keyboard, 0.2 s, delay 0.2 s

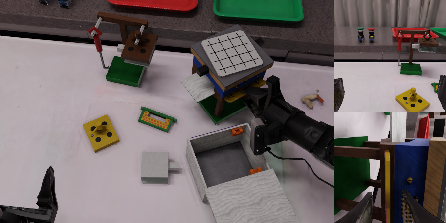R 184 624 412, -52 39 76, -20 -92 34, 30. L -256 550 207, 9 5 99, 100 1 -9, 100. Camera 752, 0 86 51, 100 0 0

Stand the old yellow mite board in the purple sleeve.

R> a3 f1 w4 x11
